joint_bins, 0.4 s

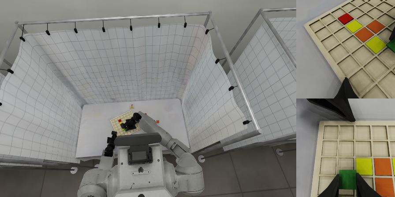R joints -17 -14 47 88 27 -16 77, 399 144 28, -28 57 -77, 91 41 -2, 23. L joints -39 14 -1 -118 -1 26 7, 358 239 19, 78 -13 -62, -24 -96 -11, 0. Camera 37 -30 1355, 44 -3 -90, -7 -100 0

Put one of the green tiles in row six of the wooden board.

129 129 129 127 129 129 126 46 128 128 128 128 128 128 128 0
